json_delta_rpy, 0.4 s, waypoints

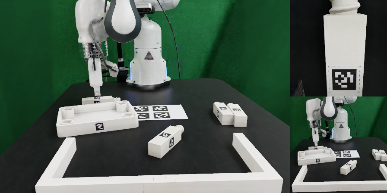R 214 -190 61, -1 1 -100, 100 10 -1, 55. Camera 1018 -99 274, -95 8 -29, 9 100 -2

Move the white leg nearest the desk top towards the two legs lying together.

{"arm": {"position": {"x": -2.5, "y": 2.1, "z": -33.6}, "rotation": {"roll": -0.4, "pitch": -0.4, "yaw": -0.1}, "grip": 0.70}}
